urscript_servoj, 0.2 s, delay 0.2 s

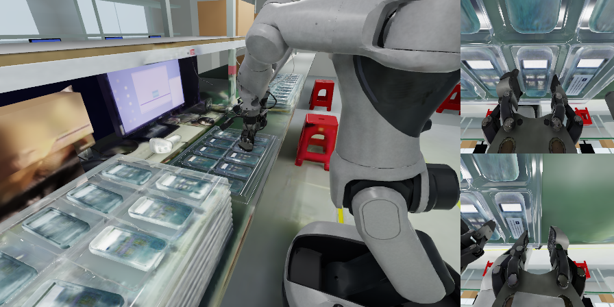R joints 32 -55 -58 -104 59 37 29, 370 -229 53, -1 0 -100, -4 -100 0, 39. L joints -12 -108 45 -61 -82 44 -27, 378 -85 18, 0 0 -100, -4 -100 0, 61. Camera 157 718 457, 31 -81 -50, -93 -36 0
servoj([0.5615, -0.9532, -1.0107, -1.8068, 1.0313, 0.6485, 0.5060]) # right
rq_move(172) # right
servoj([-0.2028, -1.8764, 0.7806, -1.0689, -1.4397, 0.7735, -0.4783]) # left
rq_move(127) # left

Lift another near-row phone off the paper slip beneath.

servoj([0.5703, -0.9657, -1.0265, -1.8064, 1.0511, 0.6353, 0.4964]) # right
rq_move(171) # right
servoj([-0.2140, -1.8728, 0.7742, -1.0854, -1.4459, 0.7804, -0.4716]) # left
rq_move(173) # left
